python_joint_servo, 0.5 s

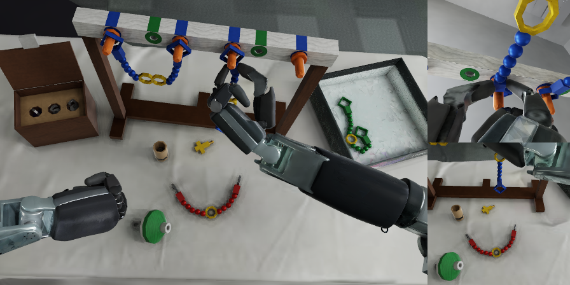R joints -85 -48 67 -94 131 -5 26, 485 -67 315, 94 8 32, 3 94 -33, 13, tips 9 21 126, 9 67 142, -2 35 87, -18 32 83, -36 29 82. L joints -62 76 -52 -126 -72 -29 -14, 307 136 197, 58 -20 -79, -32 -95 0, 22, tips -8 13 126, -5 66 144, 4 34 85, 21 31 80, 37 31 78. Camera 154 1 757, 40 -7 -91, -1 -100 7
right.servo_j([-1.487, -0.839, 1.170, -1.648, 2.293, -0.096, 0.446])
right.gripper.move(0.013)
right.move_thumb(0.009, 0.021, 0.126)
right.move_index(0.009, 0.067, 0.142)
right.move_middle(-0.002, 0.035, 0.087)
right.move_ring(-0.018, 0.032, 0.083)
right.move_little(-0.036, 0.029, 0.082)
left.servo_j([-1.077, 1.332, -0.903, -2.205, -1.251, -0.509, -0.244])
left.gripper.move(0.022)
left.move_thumb(-0.008, 0.013, 0.126)
left.move_index(-0.005, 0.066, 0.144)
left.move_middle(0.004, 0.034, 0.085)
left.move_ring(0.021, 0.031, 0.080)
left.move_little(0.037, 0.031, 0.078)

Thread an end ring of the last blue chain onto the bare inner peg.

right.servo_j([-1.487, -0.831, 1.177, -1.631, 2.291, -0.089, 0.444])
right.gripper.move(0.000)
left.gripper.move(0.028)
left.move_thumb(-0.008, 0.014, 0.126)
left.move_index(-0.005, 0.065, 0.143)
